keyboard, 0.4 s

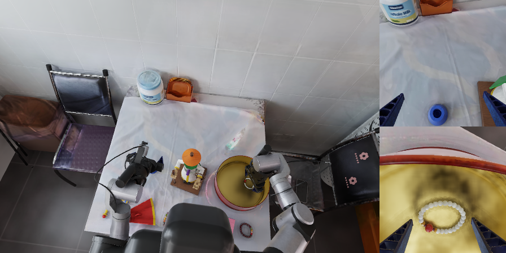R 352 1242 360, 0 100 0, 34 0 -94, 77. L -158 1042 434, 24 57 79, 96 0 -29, 103. Camera 1264, 2 87 49, 100 -2 0

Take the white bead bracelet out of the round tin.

R> f5 x7
